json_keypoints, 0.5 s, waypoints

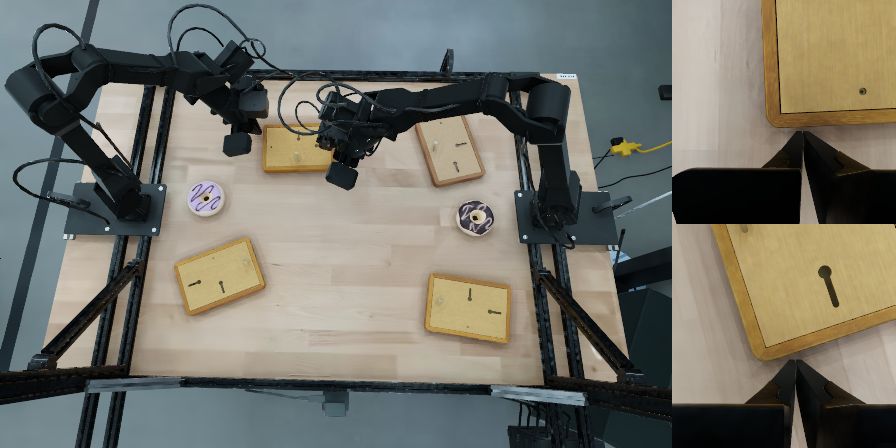R 130 -1 29, 9 36 -93, 96 -27 -1, 0. L 199 199 28, 0 -38 -93, -100 0 0, 0. Camera -299 -6 884, 30 1 -95, 2 -100 -1
{"right": {"points": [119.1, -43.8, 140.6, 120.8, 1.9, 29.2, 140.0, -3.6, 29.1]}, "left": {"points": [198.4, 244.0, 139.2, 188.8, 199.0, 27.9, 208.8, 198.9, 28.0]}}

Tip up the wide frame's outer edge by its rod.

{"right": {"points": [124.3, -49.9, 166.1, 122.5, -2.2, 55.6, 141.7, -7.7, 54.7]}, "left": {"points": [190.6, 237.6, 159.9, 173.0, 193.2, 48.4, 208.0, 193.1, 48.4]}}
